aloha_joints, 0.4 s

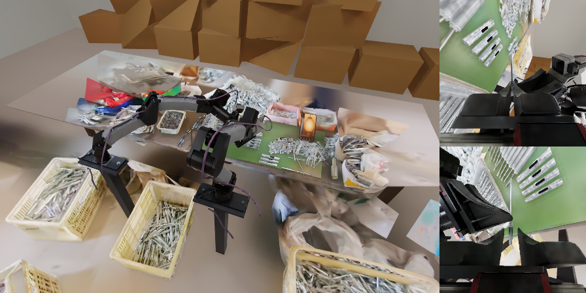R joints -8 60 32 -21 -19 37, 272 -274 92, 66 22 -71, -39 -71 -58, 32. L joints -51 157 142 -21 41 -57, 309 -280 93, -12 -89 -43, -20 -41 89, 3. Camera -500 -481 839, 66 25 -71, 35 -94 0
[-0.882, 2.738, 2.482, -0.361, 0.721, -0.991, 0.04, -0.142, 1.055, 0.567, -0.363, -0.324, 0.639, 0.37]

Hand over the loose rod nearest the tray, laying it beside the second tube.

[-0.882, 2.738, 2.482, -0.361, 0.721, -0.991, 0.00, -0.141, 1.061, 0.567, -0.363, -0.319, 0.647, 0.32]
